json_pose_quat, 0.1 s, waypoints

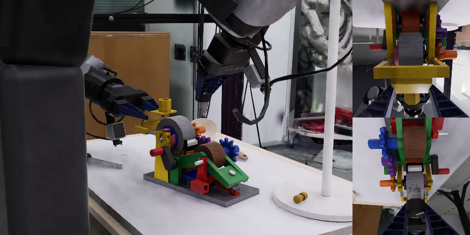R 296 -1 204, -13 47 -87, -96 -28 -1, 26. L 250 148 141, 28 -92 -26, 96 29 -1, 50. Camera -261 -909 385, 47 86 -21, 88 -48 0
{"right": {"position": [0.296, -0.001, 0.204], "rotation": [0.154, -0.776, 0.579, 0.199], "gripper": 0.026}, "left": {"position": [0.250, 0.148, 0.141], "rotation": [0.485, 0.473, 0.639, -0.364], "gripper": 0.050}}

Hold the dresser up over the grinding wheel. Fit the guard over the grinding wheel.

{"right": {"position": [0.296, -0.002, 0.205], "rotation": [0.155, -0.777, 0.577, 0.199], "gripper": 0.000}, "left": {"position": [0.250, 0.144, 0.141], "rotation": [0.486, 0.473, 0.638, -0.365], "gripper": 0.008}}
